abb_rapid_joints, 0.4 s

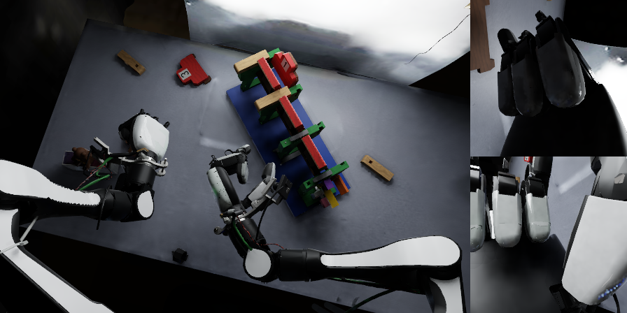R joints -32 -95 42 -114 -59 -45, 382 51 157, 65 -32 -69, -40 -92 5, 45, tips 43 108 72, 47 37 78, 26 78 11, 41 75 -2, 54 74 -18. L joints 63 -54 45 115 65 -41, 371 358 51, 2 16 -99, 100 -9 1, 77, tips 35 -121 79, 37 -18 82, 23 -72 15, 36 -75 1, 52 -72 -12. Camera 174 47 985, 24 6 -97, 25 -97 0
T_ROB_R: MoveAbsJ [-32.4,-95.4,41.8,-114.1,-58.6,-45.2], vmax, fine, tool0;
T_ROB_R: g_MoveTo 45.0;
T_ROB_R: Set_thumb [42.8,108.3,72.4];
T_ROB_R: Set_index [47.3,37.2,78.5];
T_ROB_R: Set_middle [25.7,77.5,10.6];
T_ROB_R: Set_ring [41.0,74.8,-2.4];
T_ROB_R: Set_little [54.0,73.6,-18.2];
T_ROB_L: MoveAbsJ [62.5,-54.2,45.3,114.8,65.0,-40.5], vmax, fine, tool0;
T_ROB_L: g_MoveTo 76.9;
T_ROB_L: Set_thumb [35.0,-121.4,78.7];
T_ROB_L: Set_index [37.0,-18.0,82.3];
T_ROB_L: Set_middle [23.4,-72.4,14.5];
T_ROB_L: Set_ring [36.4,-74.7,0.7];
T_ROB_L: Set_little [52.5,-72.3,-11.7];

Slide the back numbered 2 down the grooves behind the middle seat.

T_ROB_R: g_MoveTo 50.1;
T_ROB_R: Set_thumb [42.8,108.2,72.4];
T_ROB_R: Set_index [47.3,37.8,78.3];
T_ROB_R: Set_middle [25.6,77.5,10.5];
T_ROB_L: MoveAbsJ [62.5,-58.2,50.9,114.8,63.1,-41.5], vmax, fine, tool0;
T_ROB_L: g_MoveTo 82.9;
T_ROB_L: Set_thumb [35.2,-120.8,78.7];
T_ROB_L: Set_index [37.2,-18.8,82.3];
